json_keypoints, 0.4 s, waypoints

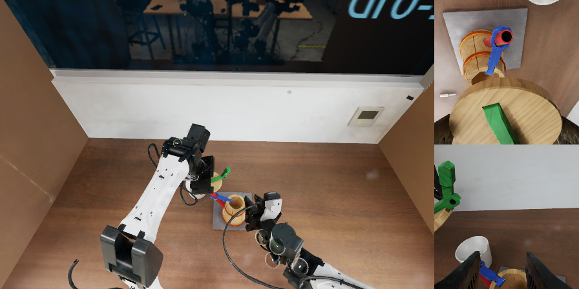R 293 -37 245, 93 35 -12, 31 -92 -25, 33. L 351 99 252, 21 -33 -92, 98 1 22, 73. Camera -45 70 889, 66 1 -75, 3 -100 1
{"right": {"points": [181.8, -79.1, 258.4, 285.1, -12.8, 251.3, 301.7, -61.3, 237.9]}, "left": {"points": [325.8, 138.2, 362.2, 396.3, 99.1, 261.9, 305.3, 98.2, 241.6]}}

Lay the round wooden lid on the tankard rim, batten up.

{"right": {"points": [169.9, -175.6, 238.4, 256.0, -111.0, 178.9, 275.2, -161.0, 176.6]}, "left": {"points": [345.5, 72.9, 324.6, 388.7, 31.5, 212.7, 313.0, 63.1, 202.3]}}
